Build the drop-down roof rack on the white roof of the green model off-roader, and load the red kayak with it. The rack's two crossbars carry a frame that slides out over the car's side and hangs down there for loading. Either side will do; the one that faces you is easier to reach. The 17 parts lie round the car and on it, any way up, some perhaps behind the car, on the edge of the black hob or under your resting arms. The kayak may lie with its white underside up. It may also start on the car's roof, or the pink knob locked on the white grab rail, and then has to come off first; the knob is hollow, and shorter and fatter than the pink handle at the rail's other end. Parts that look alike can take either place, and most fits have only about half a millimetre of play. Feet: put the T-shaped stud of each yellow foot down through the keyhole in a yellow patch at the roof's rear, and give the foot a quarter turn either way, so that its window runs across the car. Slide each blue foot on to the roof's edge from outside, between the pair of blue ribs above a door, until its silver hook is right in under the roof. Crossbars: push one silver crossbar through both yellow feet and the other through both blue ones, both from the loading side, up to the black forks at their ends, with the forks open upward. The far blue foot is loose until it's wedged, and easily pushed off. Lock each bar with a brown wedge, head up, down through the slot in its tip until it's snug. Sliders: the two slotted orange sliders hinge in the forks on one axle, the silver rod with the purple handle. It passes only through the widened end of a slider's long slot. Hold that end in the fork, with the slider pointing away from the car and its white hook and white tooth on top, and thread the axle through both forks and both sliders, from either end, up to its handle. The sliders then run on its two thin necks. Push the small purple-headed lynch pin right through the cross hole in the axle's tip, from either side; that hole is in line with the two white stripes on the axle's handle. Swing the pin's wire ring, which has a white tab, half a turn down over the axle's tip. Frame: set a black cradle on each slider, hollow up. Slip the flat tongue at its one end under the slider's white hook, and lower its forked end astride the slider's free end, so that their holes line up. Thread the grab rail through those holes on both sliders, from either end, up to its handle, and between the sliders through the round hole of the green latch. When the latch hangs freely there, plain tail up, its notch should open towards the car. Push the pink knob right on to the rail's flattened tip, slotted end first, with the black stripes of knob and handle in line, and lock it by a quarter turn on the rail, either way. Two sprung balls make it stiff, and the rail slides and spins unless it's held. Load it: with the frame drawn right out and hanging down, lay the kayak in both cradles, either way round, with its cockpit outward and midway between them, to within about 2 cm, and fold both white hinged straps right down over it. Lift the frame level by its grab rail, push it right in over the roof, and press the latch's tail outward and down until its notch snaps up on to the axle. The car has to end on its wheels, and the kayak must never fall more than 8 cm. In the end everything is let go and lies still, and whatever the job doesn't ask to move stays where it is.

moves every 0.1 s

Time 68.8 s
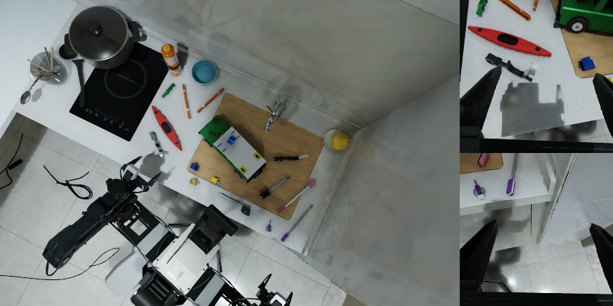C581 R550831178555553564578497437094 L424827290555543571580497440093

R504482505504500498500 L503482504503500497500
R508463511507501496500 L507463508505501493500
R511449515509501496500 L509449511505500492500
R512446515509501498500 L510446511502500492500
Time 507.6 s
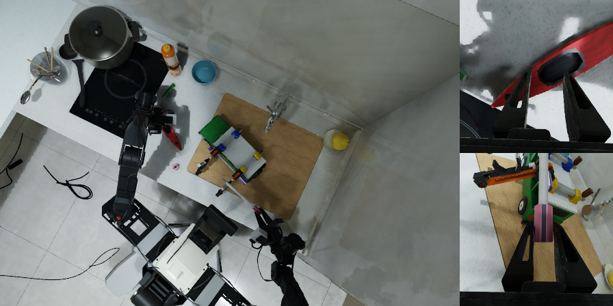C581 R528818247456533583565448555018 L432854339533593514497516401030

L492502523498482496500
L493502523498482496500
L493502524499482496500
L493502523499482496500
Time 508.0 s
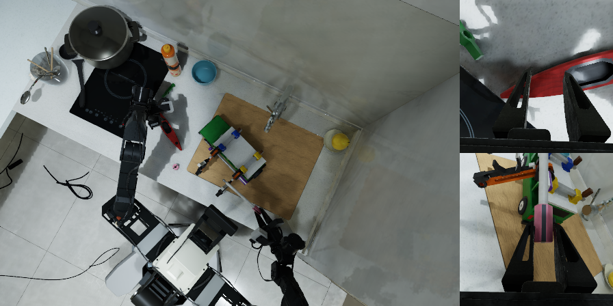C581 R528818247456533583565448555018 L429854349534591521527512405030

L493502523499482496500
L493502523499482496500
L493502523499482496500
L492502523498482496500
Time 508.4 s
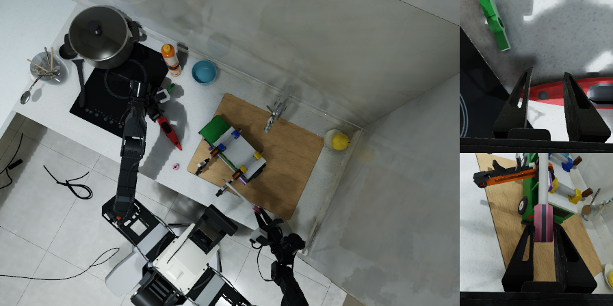C581 R528818247456533583565448555018 L427854357534590528550508414030

L493502522498483496500
L493502519499486497500
L494502515500489498500
L496502509500494499500
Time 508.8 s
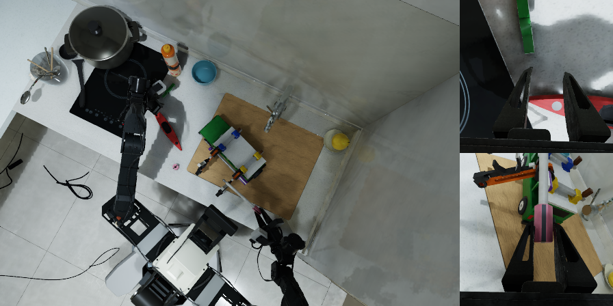C581 R528818247456533583565448555018 L425855364532589533567503426030

L497501507500495499500
L497501508499493499500
L497500509500493499500
L497500509500494499500
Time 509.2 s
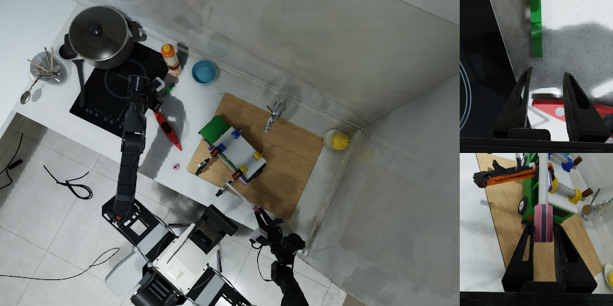C581 R528818247456533583565448555018 L424855367531588535573501432030

L497501508500494499500
L497501508499494499500
L498501505500497500500
L498500503
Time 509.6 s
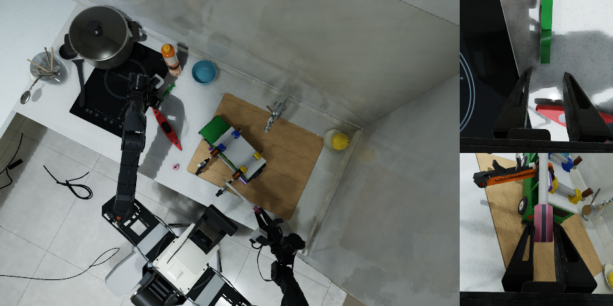C581 R528818247456533583565448555018 L424855369531588537577500436030

hold
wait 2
L502508502
L506514504
L508517503498500500500
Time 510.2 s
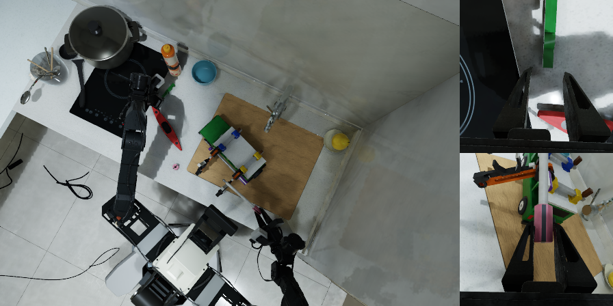C581 R528818247456533583565448555018 L425858370529588537578501437030

L505511501
L504509502
L504508503
L505509503
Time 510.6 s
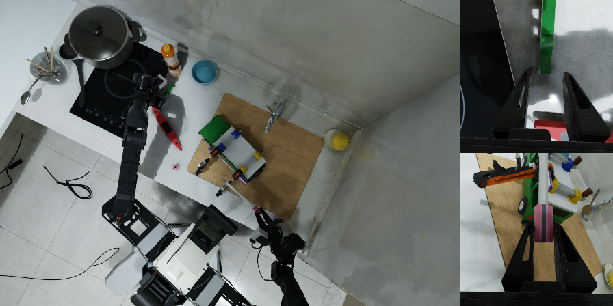C581 R528818247456533583565448555018 L426861371529589536578500437030

L504508504
L503505503
L503506503
L504506503
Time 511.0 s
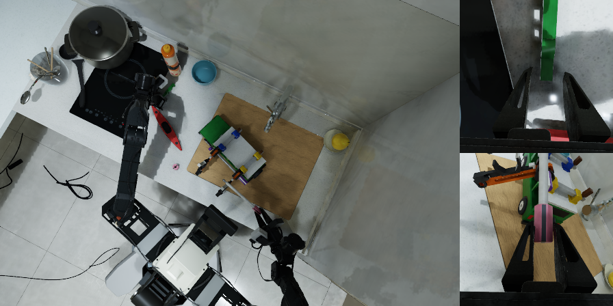C581 R528818247456533583565448555018 L426863372529589536578500437030

L504506502
L503503501500500499470
L502501501500500499470
L501500501500500500486
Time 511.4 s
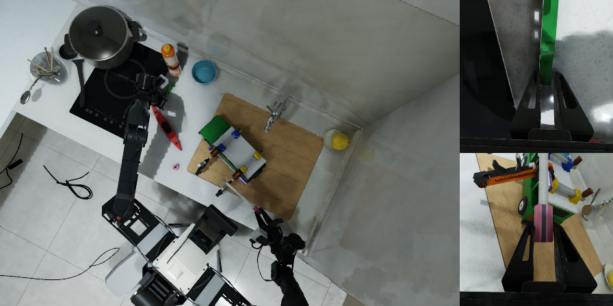C581 R528818247456533583565448555018 L427864372529588536578500437012

L501500500500500500489
L501500500500500500489
L501500500500500500489
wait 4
R511507492497500501490 L500495499
R521513483494500502490 L499488499
R523514484494501501490 L499487499
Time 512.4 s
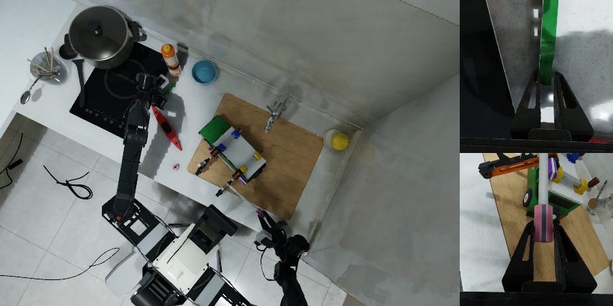C581 R533822243454536581565452558018 L427863372529589535578499437012

R520517484492502502490 L499482501
R518523481489501503490 L498480501
R518526480488501503490 L498478501
R512529481487502505490 L498476502
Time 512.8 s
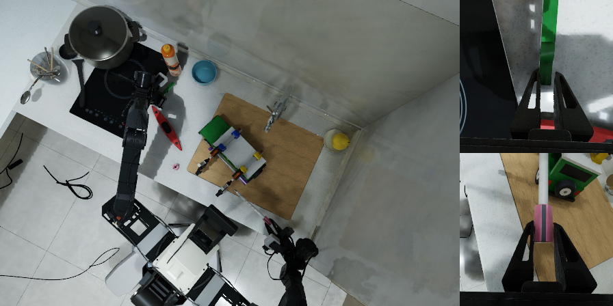C581 R539830235453545576568463564018 L427857371530589535578499437012

R506532480485502506490 L499474502
R502526483487501505490 L499478502
R495524485487501505490 L512485494500502500490
R488525484486500506490 L524492485497502501490
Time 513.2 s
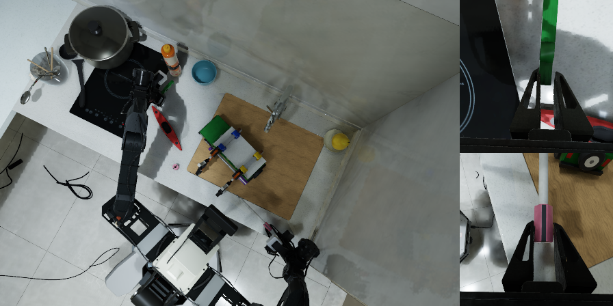C581 R539840229452555568571479568018 L429852370529589534578499437011

R488522486487500505490 L526494485497502501490
R481519491489500505490 L526491483498503500490
R475517496490500504490 L526490480497503501490
R470516496490499504490 L530490476496503501490
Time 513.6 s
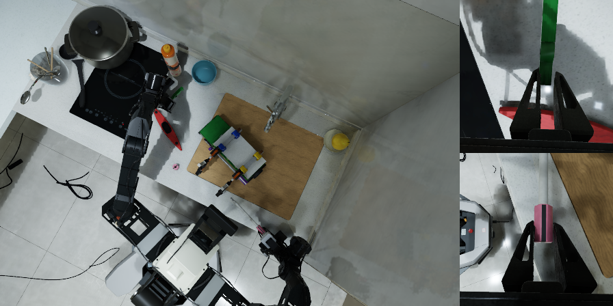C581 R532847226449562559573494569018 L439850362528592528576496435011

R475513500494499503490 L529489475497504501490
R482509505 L527487474498504501490
R486509507 L526486473497504501490
R490506504 L524485471496504501490
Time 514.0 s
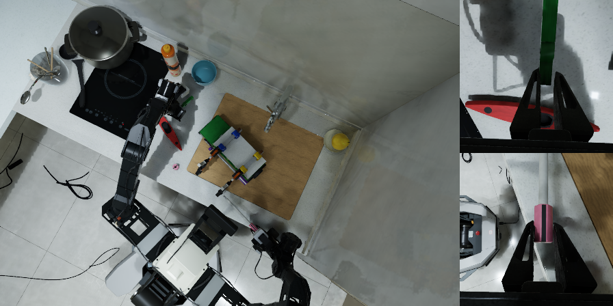C581 R526850228448563557572497569018 L450847352527594521573494432011

R495504500 L522485471497504501490
R498502499 L522483471498504501490
L519482469498505502490
L517482468498505502490
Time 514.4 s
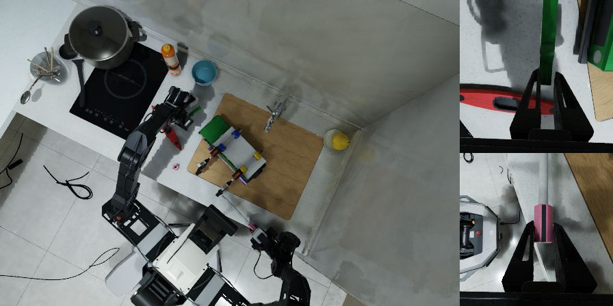C581 R525851228447563557572497569018 L457843341525595516570494429011

L516481468498505501490
L513480468498506501490
L509479467499506501490
L508478467499505501490
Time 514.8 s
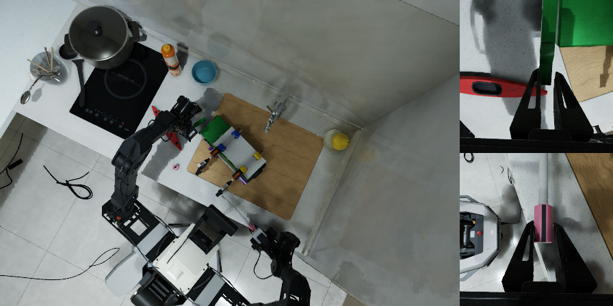C581 R525851228447563557572498569018 L462836327523597511565493424011

L505481465497506503490
L503486463496508504490
L502488464496508504490
L499490463496510506490
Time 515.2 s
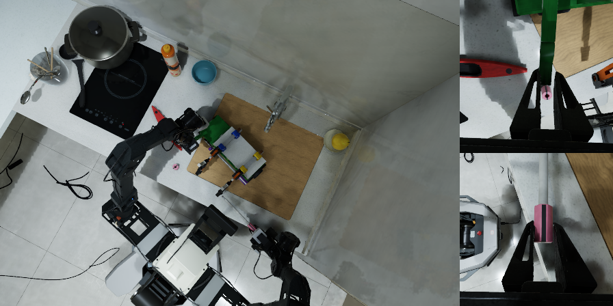C581 R525851228447563557572498569018 L463832313516599503557493418011

L496492462496511507490
L497494468496509506490
L494493469497511507490
L490492467498514508490
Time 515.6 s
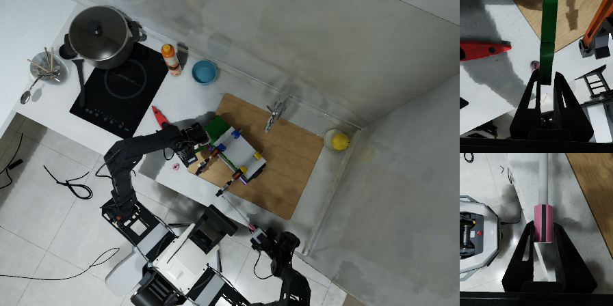C581 R525851228447563557572498569018 L461830299505600498545496411011

L493493475498511505490
L490491478499511505490
L485489476501514507490
L485489474501518507490
